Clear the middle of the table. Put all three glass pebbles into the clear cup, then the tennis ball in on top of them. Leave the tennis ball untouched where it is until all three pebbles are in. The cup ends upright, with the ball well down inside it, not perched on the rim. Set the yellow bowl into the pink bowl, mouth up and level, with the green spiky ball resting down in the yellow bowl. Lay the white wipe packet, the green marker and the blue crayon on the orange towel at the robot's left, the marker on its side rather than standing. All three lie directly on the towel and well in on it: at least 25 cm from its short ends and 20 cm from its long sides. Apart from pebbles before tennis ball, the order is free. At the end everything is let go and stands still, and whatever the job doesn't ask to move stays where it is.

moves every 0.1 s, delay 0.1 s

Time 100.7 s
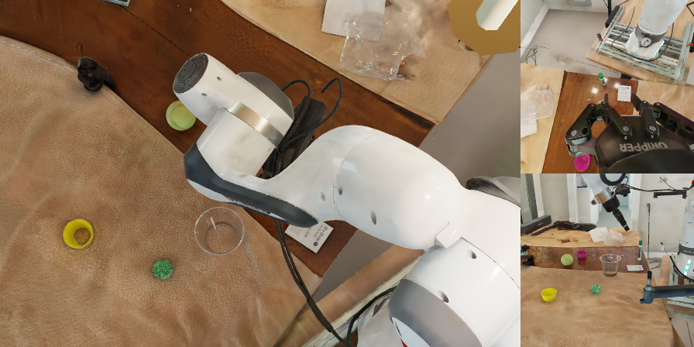C574 R525801338556580478454507411056e558682280

R562540515480497475500
R545536512487498484500
R529529509492499491500
R513515508496499496500
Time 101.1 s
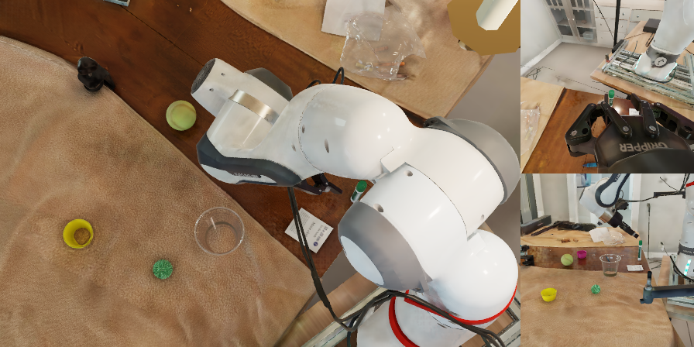C574 R544815340574558465457501410056e548687299

R503505509
R499498509
R499496509
R500496508
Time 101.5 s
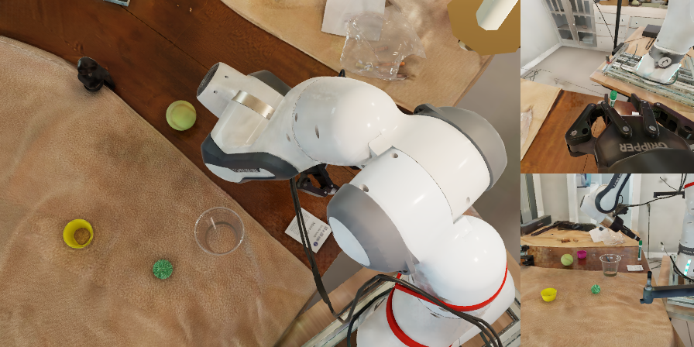C574 R545817340574557464457500410056e546689302

R500496507
R501497506
R501497504
R501498502
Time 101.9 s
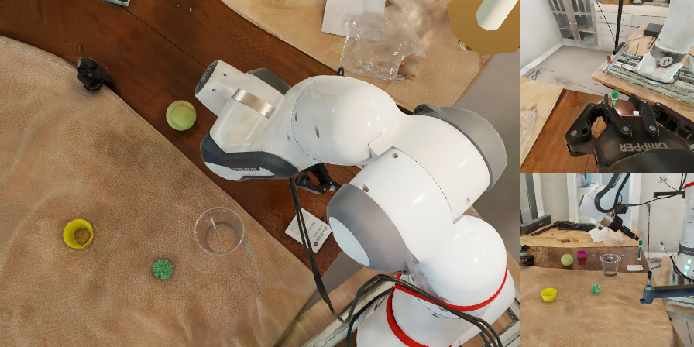C574 R545816342575557465458500409056e546689302

R502498500
R501498500
R501498499
hold
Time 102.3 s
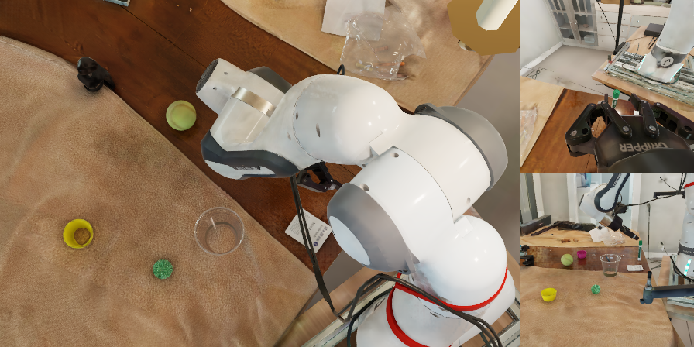C574 R545816342574557465458500409056e546689303

hold
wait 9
R502507499
R504513500
R510528498
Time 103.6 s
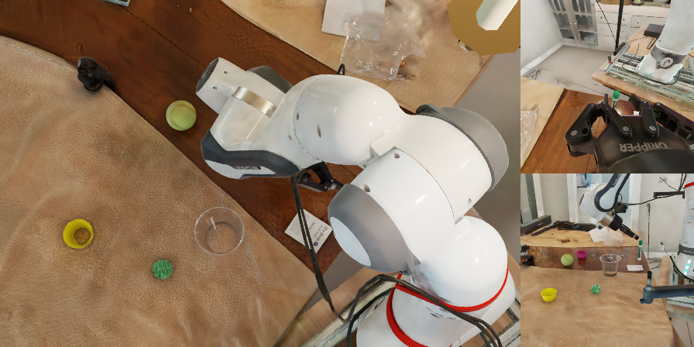C574 R545816342575557465458500409056e546689303

R515543497
R518552495
R519554493
R515545494
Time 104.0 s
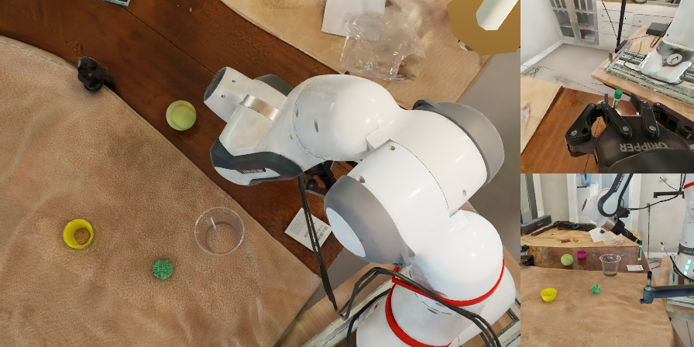C574 R550825340575557466459498409056e545691306

R510535496
R505523499503502500500
R502515501503502500500
R501511501503502500500
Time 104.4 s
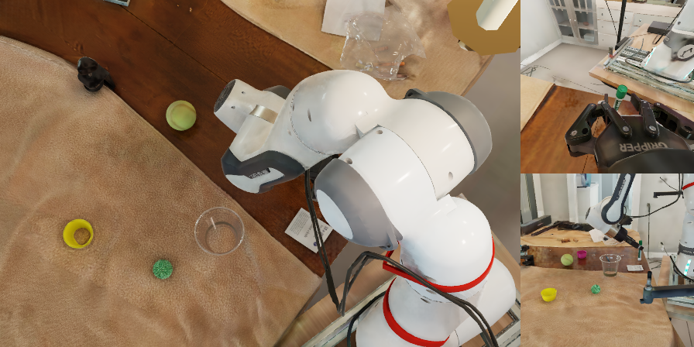C574 R552831339575556465459497409056e543694310

R501510502503502500500
R501510502503502500460
R501510502503502500460
R502509501503501500460
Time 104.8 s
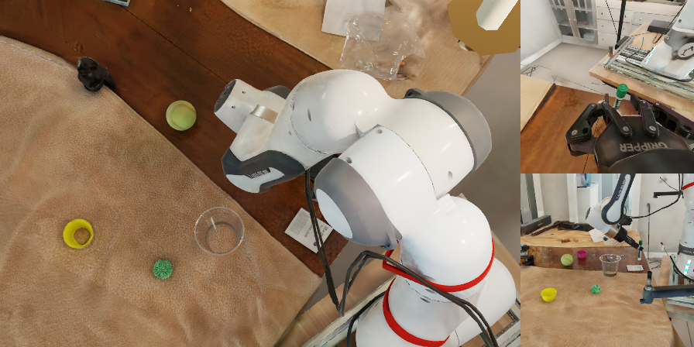C574 R552832339574557465458498409049e543694310

R502507500502501499460
R501504499501500499468
R500502499500500500478
R500501500500500500483
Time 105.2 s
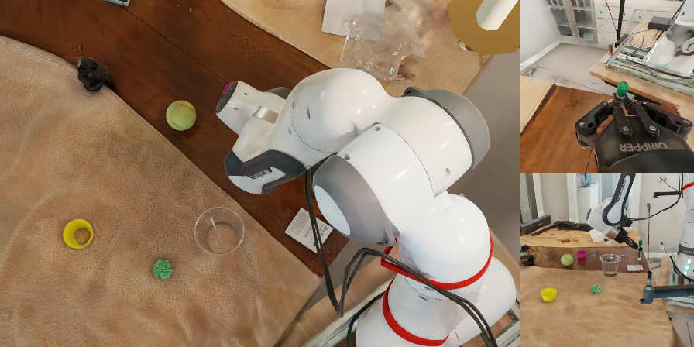C574 R552834339574557465457500409017e543694311

R500501500500500500483
R500501500500500500483
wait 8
R499493498
R499485496
R481478498501499502490
R462471500501498504490
R436469502503497508490
R416469502504496512490
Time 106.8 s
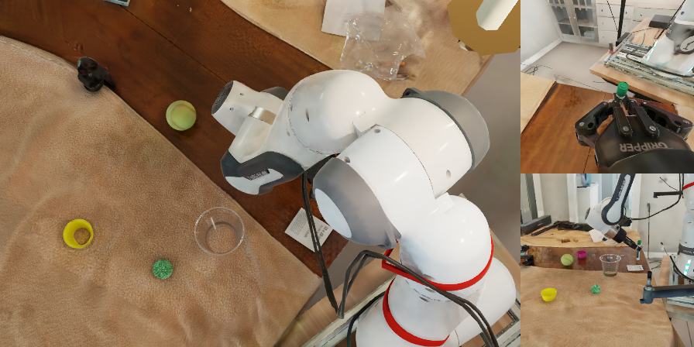C574 R546832341573560468460501409017e542694309

R406471501505495516490
R403474499506494518490
R404479499506494521490
R406483499506494523490
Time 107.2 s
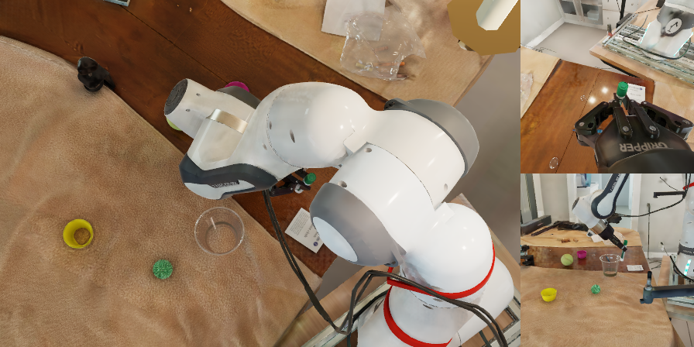C574 R522829343565572477466502406017e540692305

R407485498506493525490
R407486498505492526490
R407487497504491528490
R408487496504490529490
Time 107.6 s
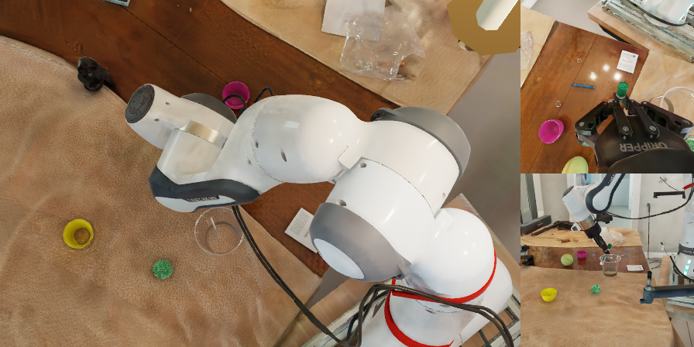C574 R494829345546588489473503404017e539691302

R409487496503489530490
R410487497502488530490
R409488497501488529490
R409491497501487529490
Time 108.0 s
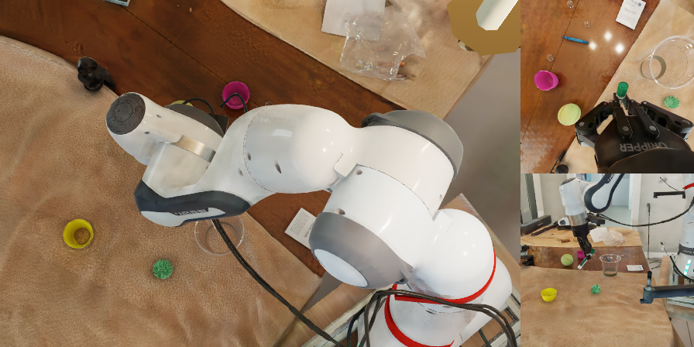C574 R466829346518598499482502402017e537691301

R407495497500487529490
R405499497499487529490
R404501499498487528490
R403503501498488527490
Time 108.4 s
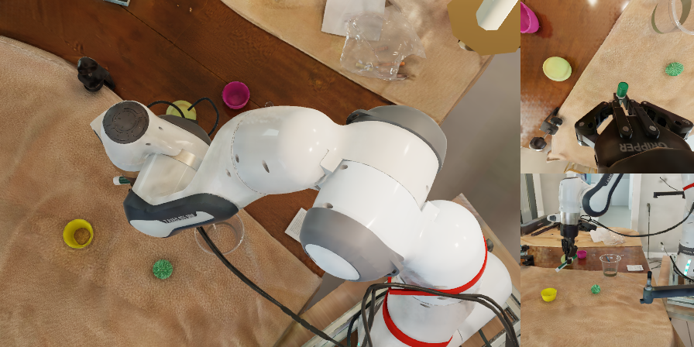C574 R440828345487599503492502400017e534695304

R402505503497488525490
R401507504497489525490
R400510505497489523490
R399514506497490522490
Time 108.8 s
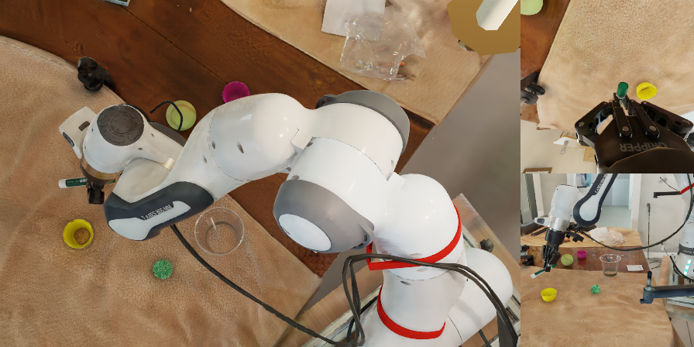C574 R414830345462593501502502400017e526705314

R405521506497491519490
R411526505497493516490
R434531504498495511490
R453534502499496507490
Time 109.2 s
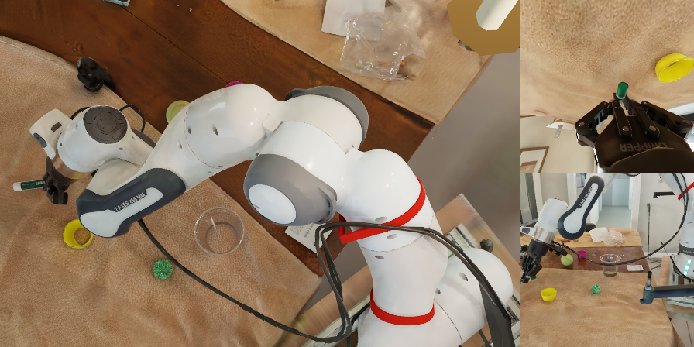C574 R389839346446584495508499400017e516724324

R471526500500496504490
R483516500501496503490
R488504502502496502490
R490495502503497502490
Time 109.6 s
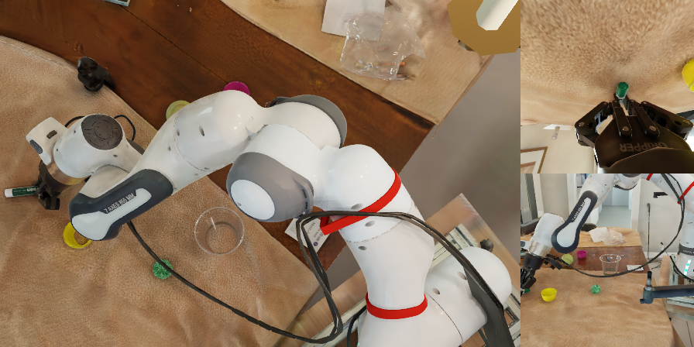C574 R385848346444582493508498400017e512734326

R492495501502496500490
R493495500502496500490
R493495500502496500490
R493495500502496500490
R494495499502497500490
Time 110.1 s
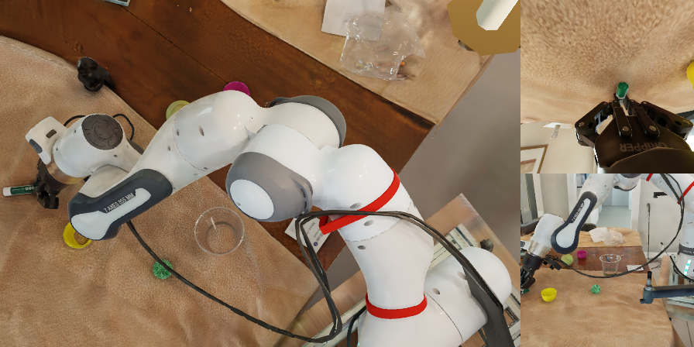C574 R384848346443582494509499400017e511735327

R495496498
R498498498
R500499499
hold
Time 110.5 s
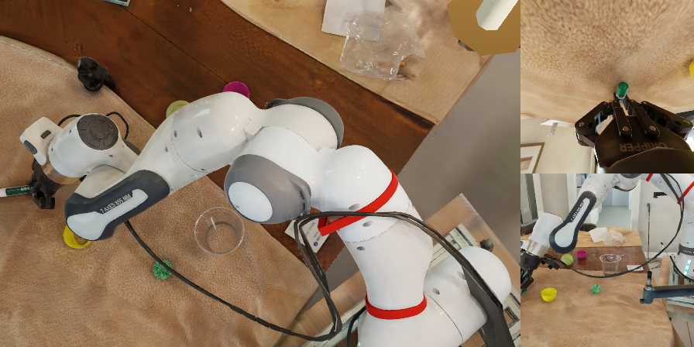C574 R382846346443582494511500401017e511735326

R502500502
R502500501
R502500501
R502500501
R502500501
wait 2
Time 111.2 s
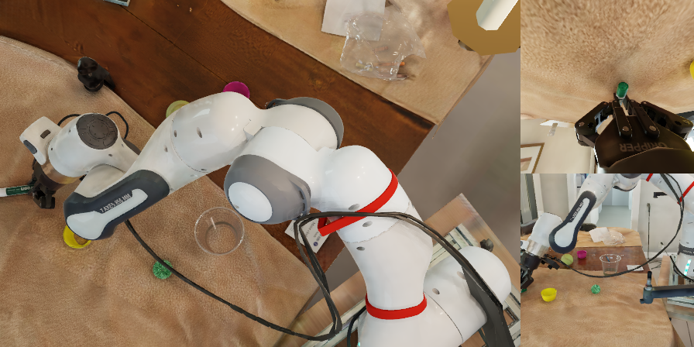C574 R382847346443582494511500401017e511735326

hold
hold
R501499499499500500520
R501499499499500500520
R501499499499500500520
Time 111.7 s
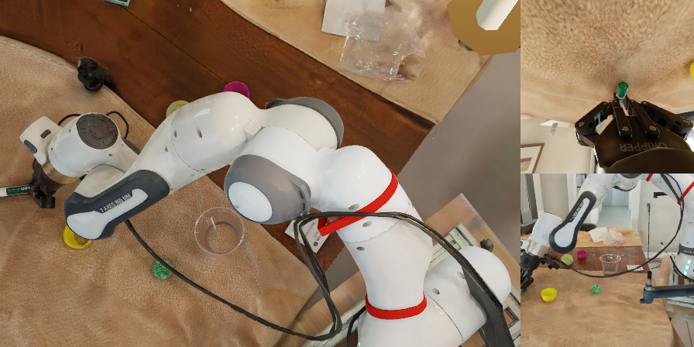C574 R382847346443582494511500401021e511735326

R501499499499500500511
hold
hold
hold
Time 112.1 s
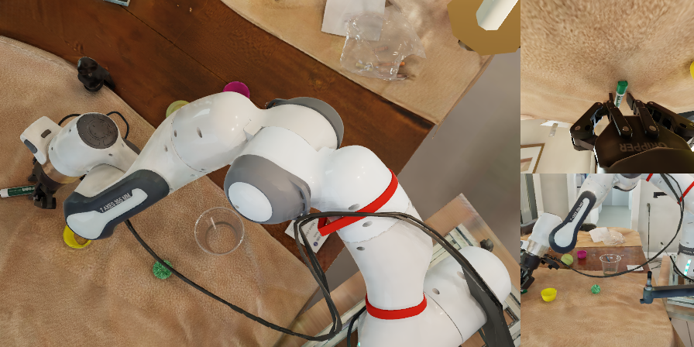C574 R382847346443582494511500401037e511735326

hold
hold
hold
hold
hold
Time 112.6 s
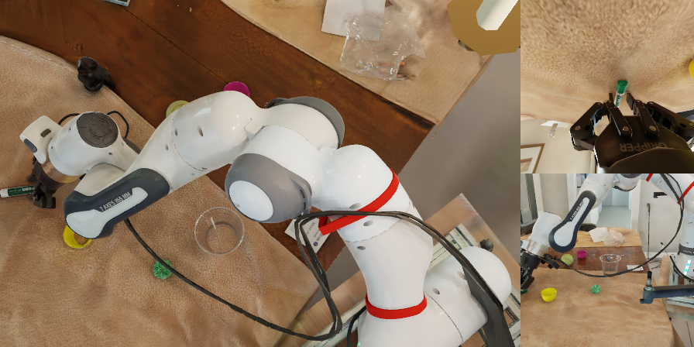C574 R382846346443582493511499401037e511734326

R506491499
R512481498
R523467489501501495500
R533455481502501489500
R545460468504503476540
R554467460505506465540
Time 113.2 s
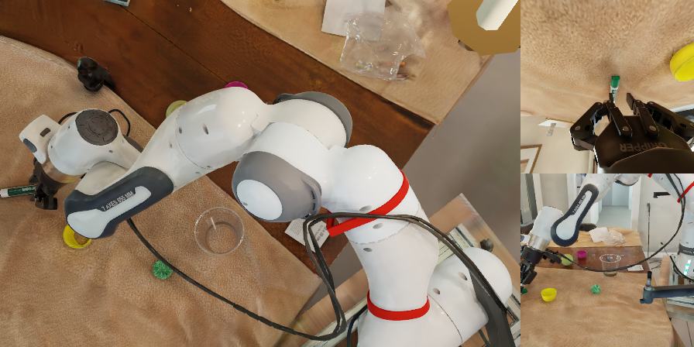C574 R386840343447584491513498401038e513727323

R558479457507508458540
R556486456508509456532
R548499463508508467522
R538512473508507478512
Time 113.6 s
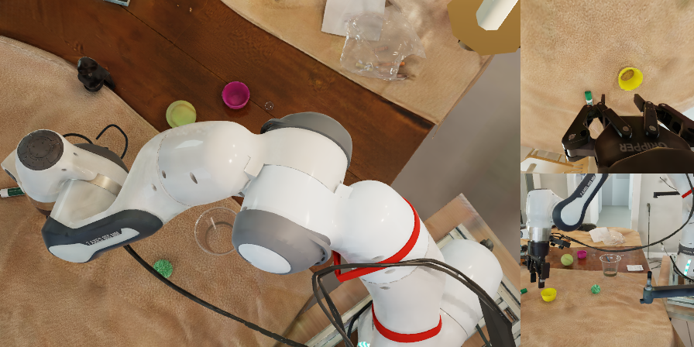C574 R403834326486599493510494401073e512712307

R522524492508505489500
R512530506507504494500
R504523513506504497500
R497515514505503500500
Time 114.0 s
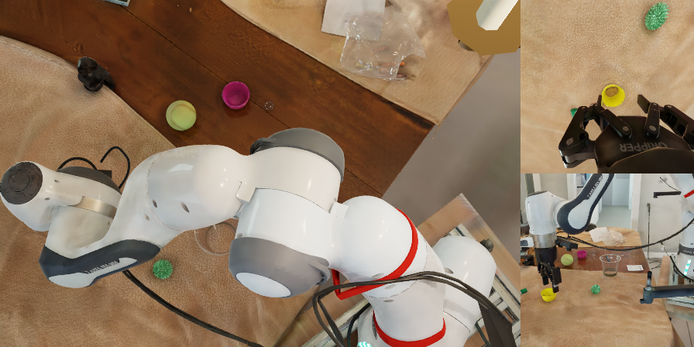C574 R412840319501600495507495400081e510711301

R493508512505503501500
R490504510505502502500
R489503509505502502500
R489503509505502502500
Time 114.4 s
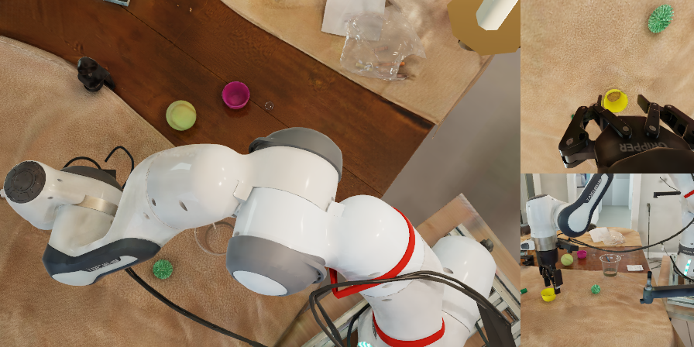C574 R413841320502600496506496400081e509711302

R490503508504502502500
R491503505503502501500
R494503503
R496502501
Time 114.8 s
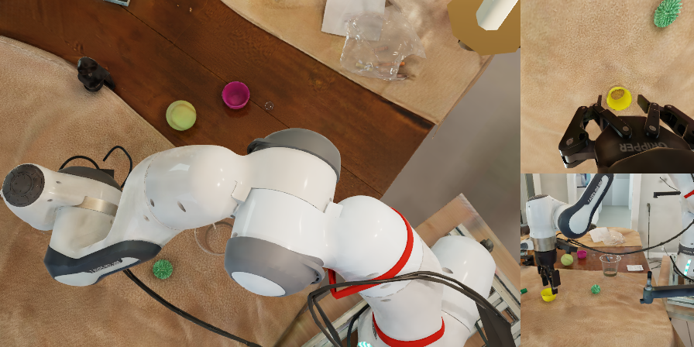C574 R411841322500600499505499400081e509712301

R498501500
hold
hold
hold
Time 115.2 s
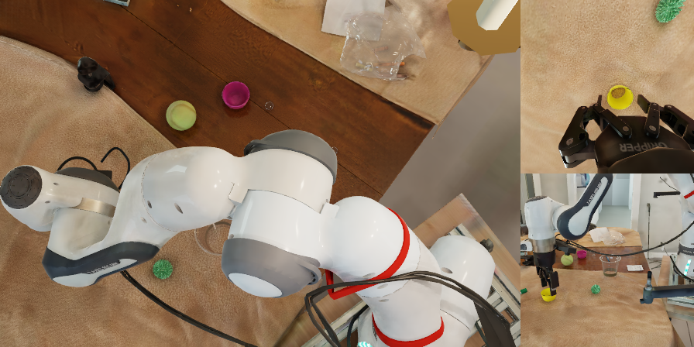C574 R410842322500600500504500400081e508713301

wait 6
R500503499
R499506498
R499506498
R499506498
R498505499
R498503500
R497502500500499500460
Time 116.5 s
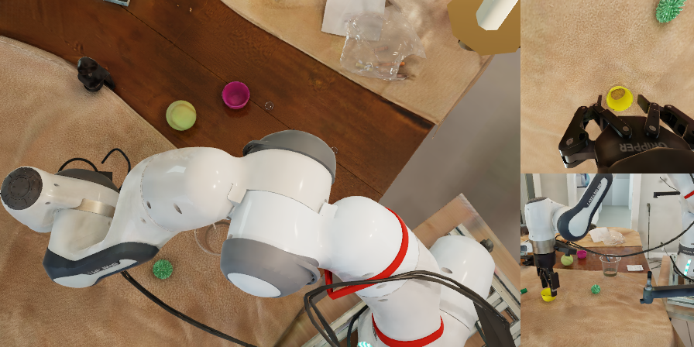C574 R410843321501600500504500400081e508713301

R497501501500499501460
R498501501500500501460
R499500500500500500460
R500501500500500500460
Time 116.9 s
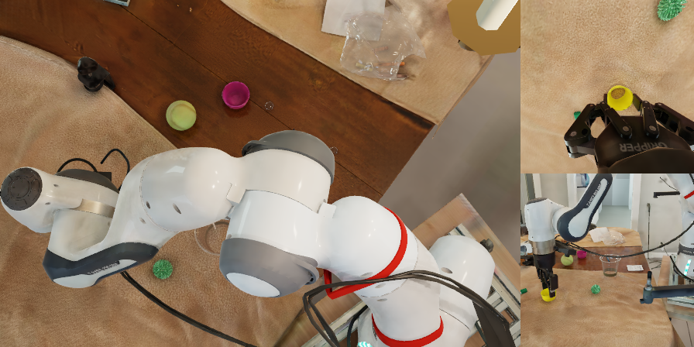C574 R409844321500600500505500400059e507714302

R500501500500500500460
R500500500500500500460
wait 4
R506493500
R511486500
R528478514
R544470527500501500490
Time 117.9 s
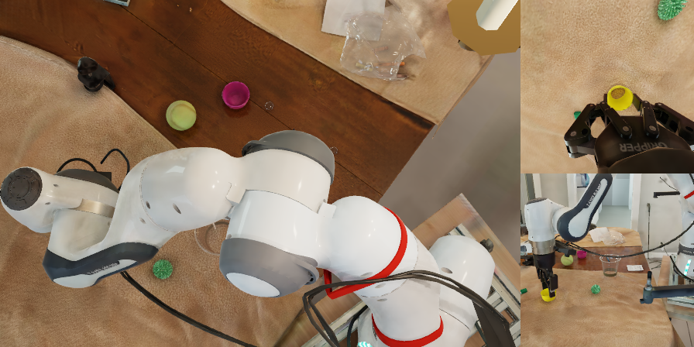C574 R409843322500600500504500400059e509712302

R561465541500503500490
R572463549499503500490
R576463550499504500490
R577465548498505500490
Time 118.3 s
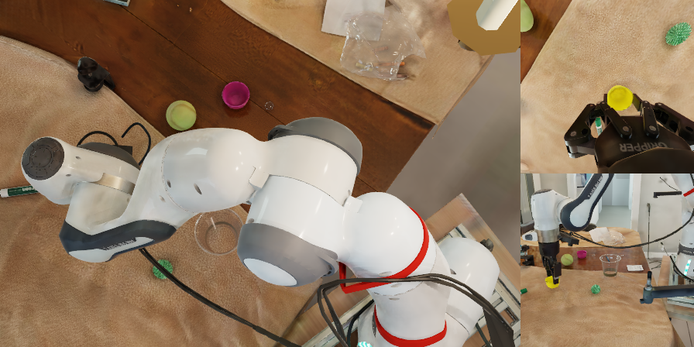C574 R421837336501600502500502400059e516707304

R575468544498505501490
R573470543498506501490
R572471542498506501490
R571472543498507502490
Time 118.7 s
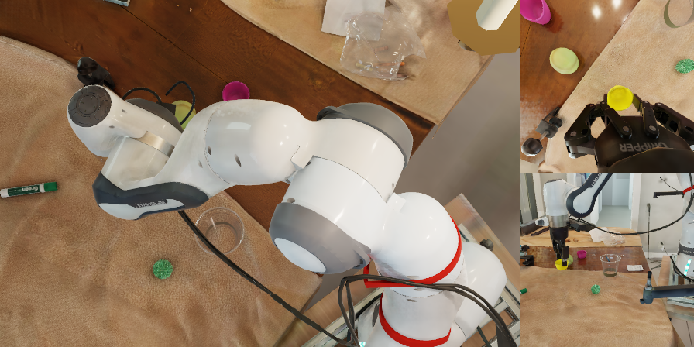C574 R441829354502600502493502400059e527699306

R570473543497507502490
R569475544497507502490
R569479545497506501490
R568482545497506501490
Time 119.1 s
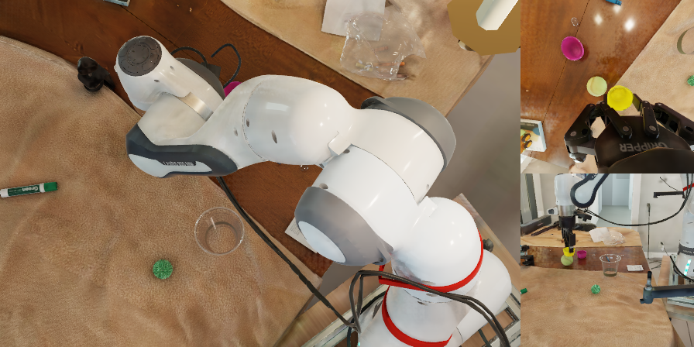C574 R459824372501600502485503401059e536695307

R566490545497505501490
R563496546497505501490
R554511540496504501490
R545523535496503502490
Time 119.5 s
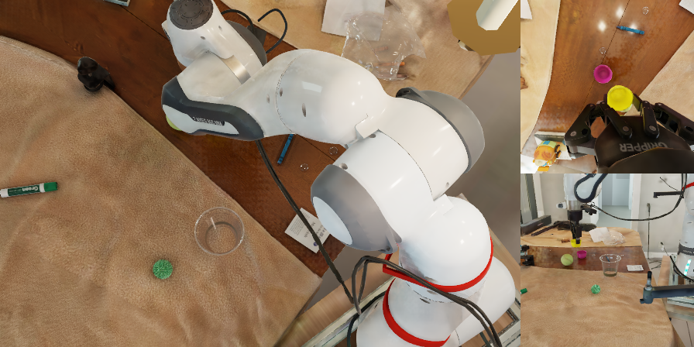C574 R482822392502600503477503403059e542694311

R527531519496502502490
R513535507497501503490
R502525499497500503490
R497513496498499503490
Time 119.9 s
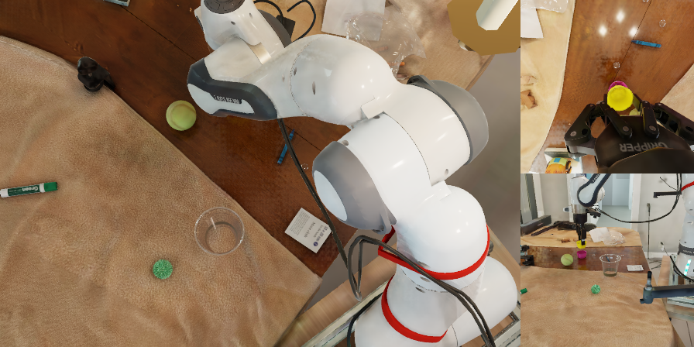C574 R490830397503600501474502403059e543697315

R497502497498499503490
R497496498499499503490
R497495498499499503490
R498495497499499503490
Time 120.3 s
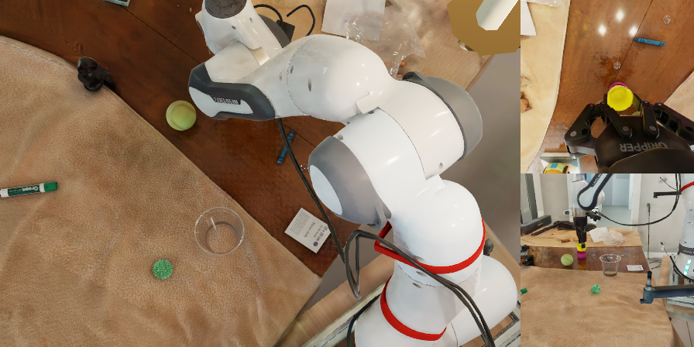C574 R490833397502600501474502403059e542698317

R499496496
R500496496
R501496497
R501497497
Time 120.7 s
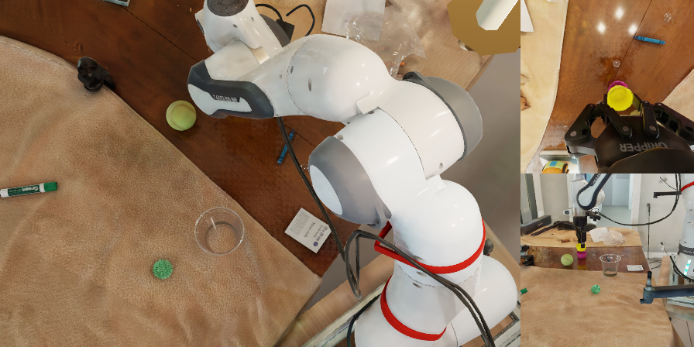C574 R489833397500600500475500403059e542698317

R502497497
R502499496
R502500496
R502501496
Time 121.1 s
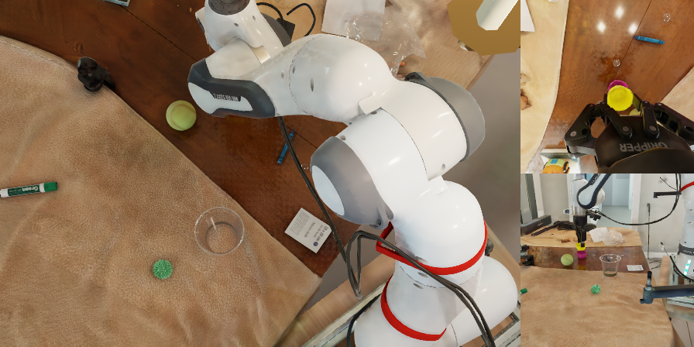C574 R489832397500600500475500403059e543698317

R501501498
hold
hold
hold
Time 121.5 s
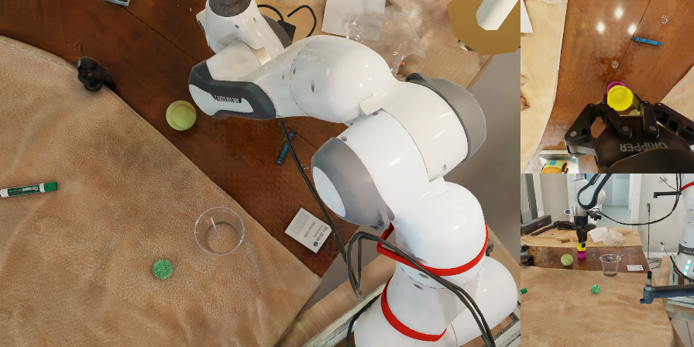C574 R490832396500600500475500403059e543698317

hold
R498510502
R495520504
R496527503
R497533502
R497528502
R498520503
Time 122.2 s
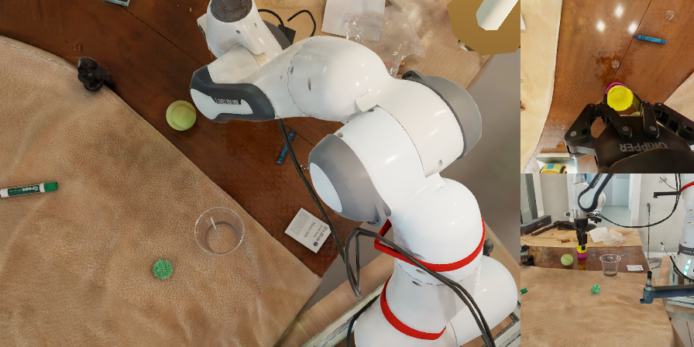C574 R489838395499600500475500403059e542699318

R498512504
R498507505
R498506505500500499514
R498506505500500499513
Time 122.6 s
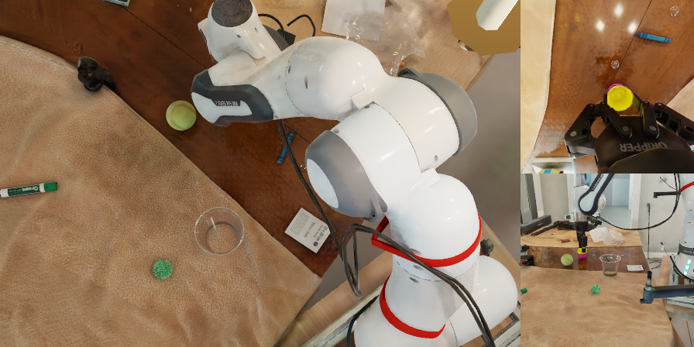C574 R489840395499600500475499403059e541700320

R498506505500500499513
R498505505500500499507
R498504505
R499503504
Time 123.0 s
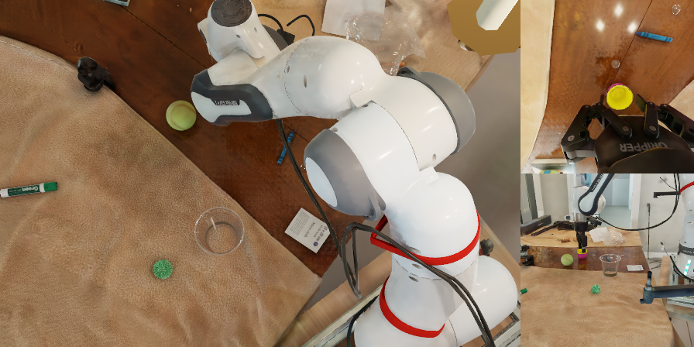C574 R489841395499600499475499403072e541701320

R500501502
hold
hold
R501498499
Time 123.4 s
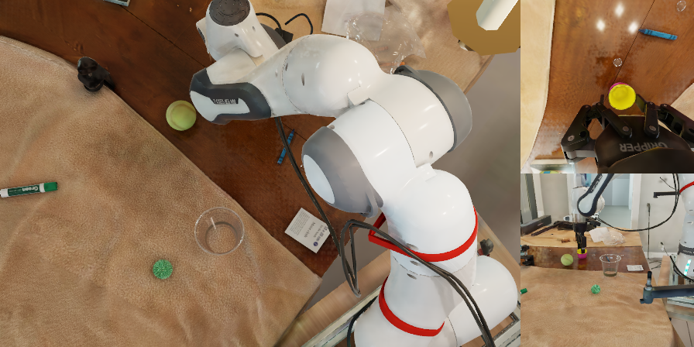C574 R488841397499600500476499403072e541702321

R501498499
R505490494
R509481489
R527471485500507499500
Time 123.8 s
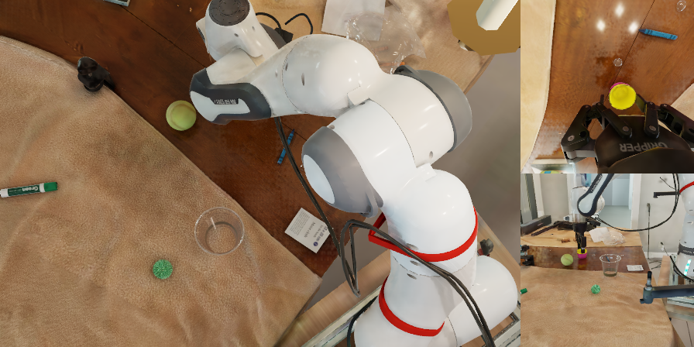C574 R488841397500600500475500403072e541701321

R544462481500513499500
R552473484500520500478
R553487486499524500478
R540517487499523501481
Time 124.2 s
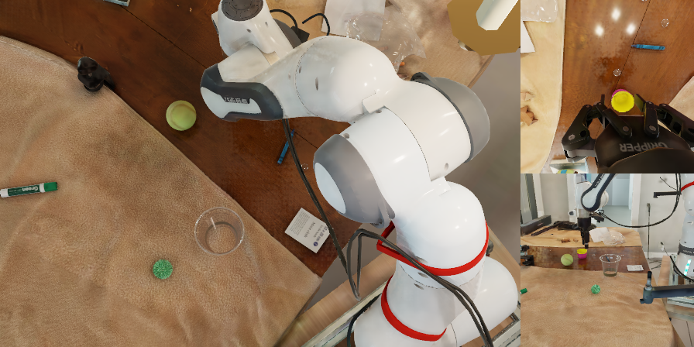C574 R500834396502600501461502408059e544697317

R526542488499521502491
R513547487499514503500
R505545488499508503500
R501529491500505503500
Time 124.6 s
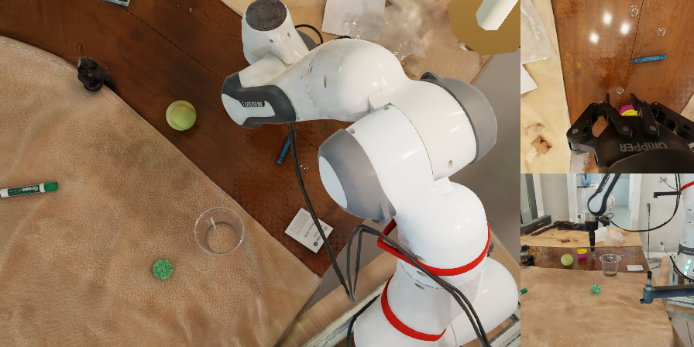C574 R507845393503600500447501415050e545698318

R499514495500503503500
R499504497501502503500
R499498498501502503500
R499498498501502503500
